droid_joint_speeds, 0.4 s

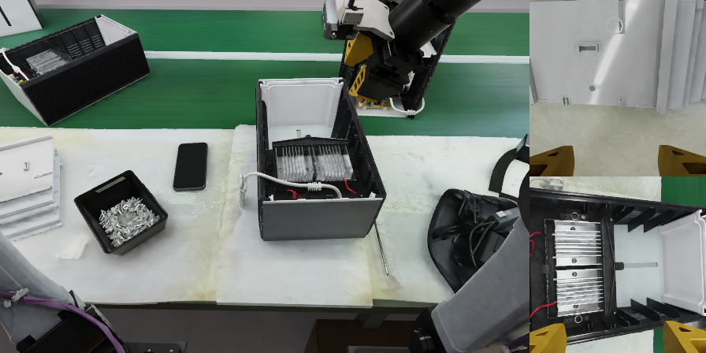R joints 6 93 107 -82 -26 -86, 329 -122 296, 28 47 -84, 94 3 33, 49. L joints 48 122 124 -85 7 114, 302 538 178, 16 1 -99, -90 -40 -16, 43. Camera -90 -3 546, 66 2 -75, 2 -100 -1

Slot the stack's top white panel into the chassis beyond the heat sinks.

[0.00, 0.00, 0.00, 0.00, 0.00, 0.00, 0.49, -0.02, 0.00, -0.44, 0.20, 0.00, -0.03, 0.54]
